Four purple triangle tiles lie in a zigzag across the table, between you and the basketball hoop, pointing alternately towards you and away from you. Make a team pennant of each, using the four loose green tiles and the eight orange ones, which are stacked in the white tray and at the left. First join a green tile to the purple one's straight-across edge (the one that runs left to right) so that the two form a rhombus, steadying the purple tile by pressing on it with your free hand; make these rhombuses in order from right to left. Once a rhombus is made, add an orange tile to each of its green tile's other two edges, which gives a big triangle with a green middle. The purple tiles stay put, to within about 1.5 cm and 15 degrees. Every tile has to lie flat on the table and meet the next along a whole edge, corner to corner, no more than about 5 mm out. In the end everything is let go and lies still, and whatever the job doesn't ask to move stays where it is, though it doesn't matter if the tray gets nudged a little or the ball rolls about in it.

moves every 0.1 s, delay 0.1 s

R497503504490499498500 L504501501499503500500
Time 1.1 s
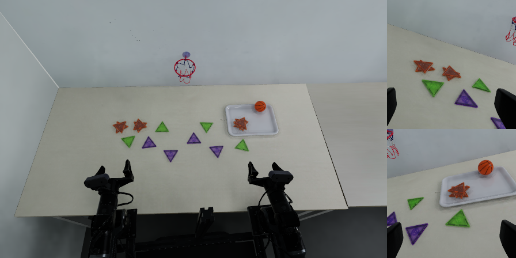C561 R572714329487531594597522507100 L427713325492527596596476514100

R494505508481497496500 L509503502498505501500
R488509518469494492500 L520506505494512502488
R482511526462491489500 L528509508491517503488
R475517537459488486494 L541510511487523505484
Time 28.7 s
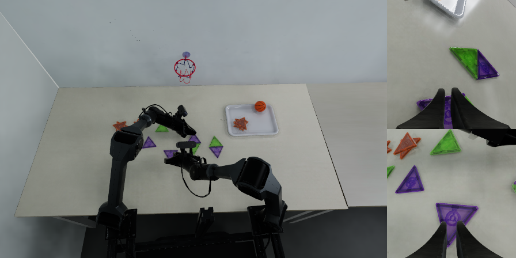C561 R481746350455565562589539523005 L504747381582557490524451416009

R493503498510511500500 L443475514495484539534
R497499502506506501500 L432481517495478546524
R500496503504502501500 L429490518497471549534
R499494503503501501500 L430497518500468549523
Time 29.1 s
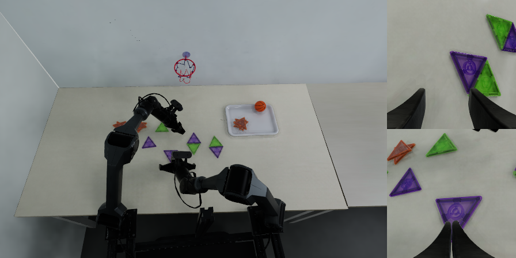C561 R479749348464559572592536517000 L485746384550586493556461427049

R499494502 L443503514503471541522
R498494502 L456504513505476534512
R498494502 L477501510504486520506
R498495501 L491500507503492509500
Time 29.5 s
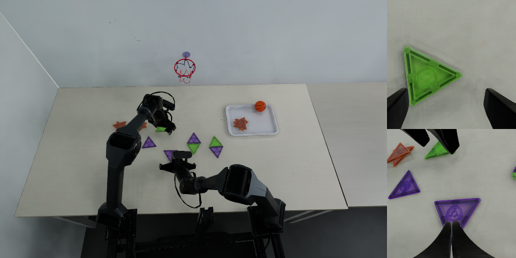C561 R479749348464558573592536516000 L465751387505600499586495449077

R499496501 L501494504502497501500
R499497500 L505488504503499498500
R499498500 L506486504503499498500
R499498500 L507485504503499498500
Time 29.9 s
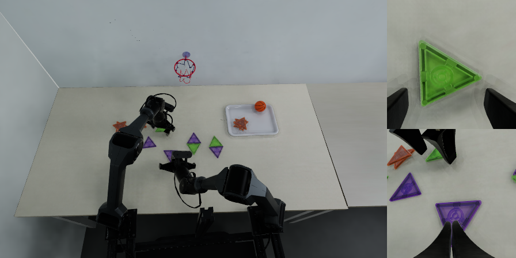C561 R479748348465558574592536516000 L462754387498600499588501452077

L507485504503499498500
L507485504503500497500
L506486504503500498500
L504488503
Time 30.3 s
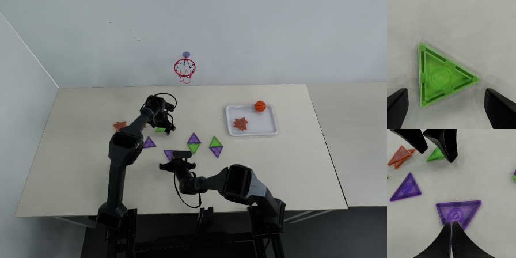C561 R479748348464557574592536516000 L463753387499600500588501452077

L503491501
L502495500
hold
hold
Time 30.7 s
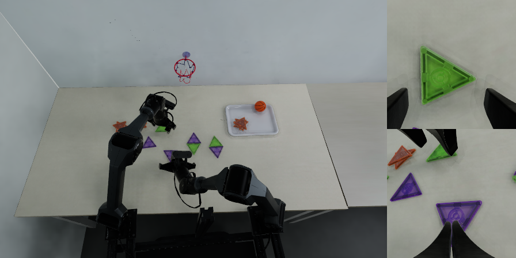C561 R479748348464557574592536516000 L464751388500600502588501452077

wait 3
R499502502 L501503501
R498503504 L501505502
R496507507501501501500 L503511504
R496512510 L504518505
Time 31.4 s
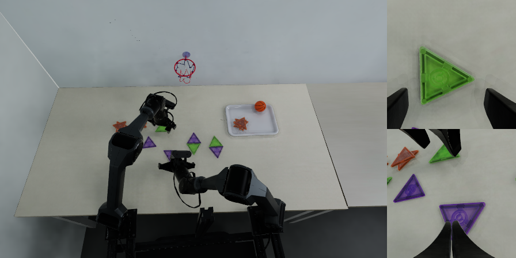C561 R478747349463556574591537517000 L464750388500600502588501452077

R497516513501501500500 L504521505
R498517515501501500500 L503521505499500499500
R499514514 L502514506
R500512511501501500500 L502509505
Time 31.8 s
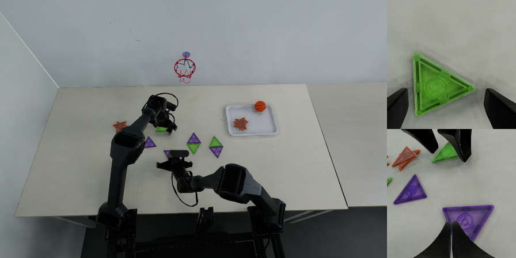C561 R475750351462555574591538518000 L465755389500600500588500453077

R502509508 L500506504
R504507506 L499505504
R505506505 L499505504
R505506504 L499505504
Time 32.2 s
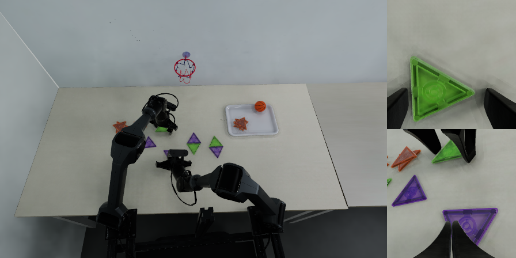C561 R474752353461554575590539519000 L466756389500600500588500453077

R505506504 L499504503
R505506504 L499503502
R504505503
R503503502
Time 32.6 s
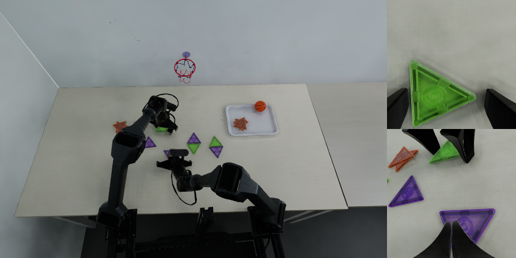C561 R475753353462554575591538518000 L466757390501600500588500453077

hold
hold
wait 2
R500501499 L500500500500500500472
R500502499 L500500500500500500472
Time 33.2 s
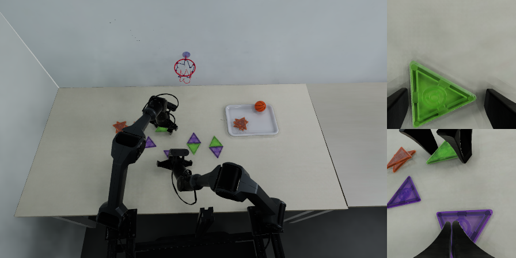C561 R475753354463554575591538517000 L466757390501600501588500453071

R501503498499500499500 L500500499500500500482
R501505497 L500500499500500500488
R501506496498500499500 L500497499500500500493
R501508496497500499500 L500495499500500500493
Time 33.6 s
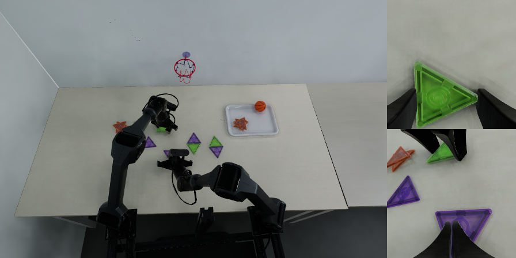C561 R475754354463555575591538517000 L466757390501600501588500452059

R501508495497499499500 L500487496500500500494
R502509494496499498500 L501480494500500500504
R502509494496500498500 L507477479499500498500
R502509494496499498500 L513477465498499496500
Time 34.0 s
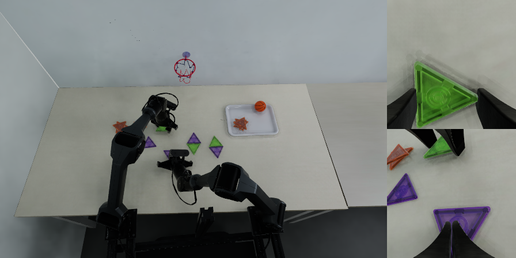C561 R476755354463555575591537517000 L466754390501600502588500452060

R502507495497499499500 L521488450496499495500
R501506495497499499500 L528497445495499494500
R501506496497499499500 L528505448496499494500
R501506496497499499500 L525509454497499495500
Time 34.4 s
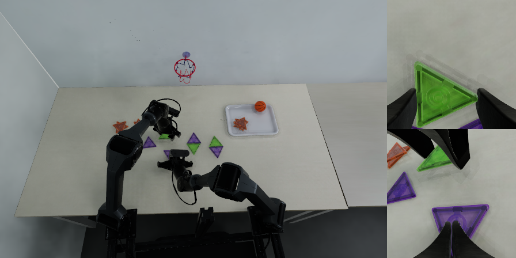C561 R476755353464556574591537516000 L472751375506600497588493452060

R501506496 L517510470499499497500
R501505496 L510509485
R501505496 L504506495
R501505496 L502504498
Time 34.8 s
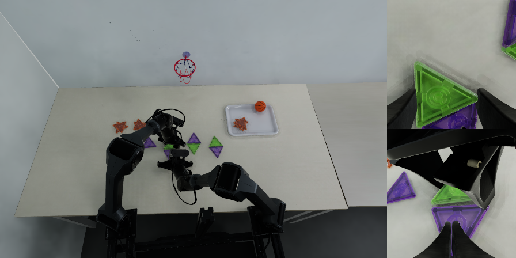C561 R476755353464557574591538516000 L478755365509599495587489452060

R501504497 L501502498
R501504497 L501501498
R501503497 L501501497
R501503498 L501501497
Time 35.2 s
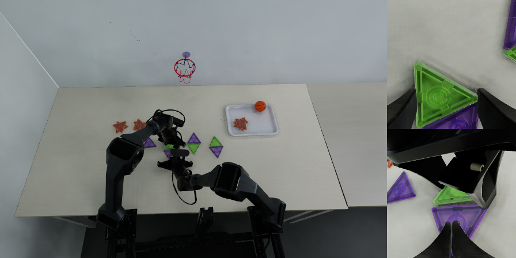C561 R476755353463557574591538516000 L478756366510599496587490452060

R501503498 L501500497
R501503498 L501500496
R501503498 L500500497
R501502499 L500500498
R501502499 L500500498
R501502499 L500500498
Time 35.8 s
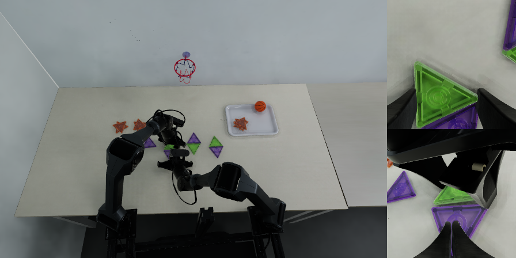C561 R476755353463557574591538516000 L478756366510599496588490453060

R501502499 L500500498
R501502500
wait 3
L499500498
L498501498
L498501496
L497501496500499499500
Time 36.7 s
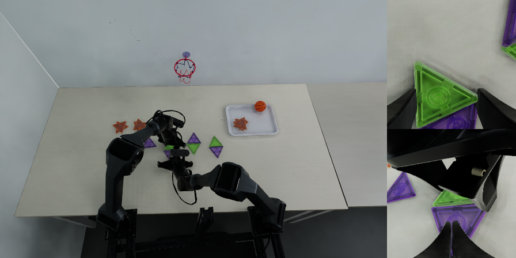C561 R476755353463557574591538516000 L478756365510599496588489453060

L497501496
L497502497
L497502498
L498501498
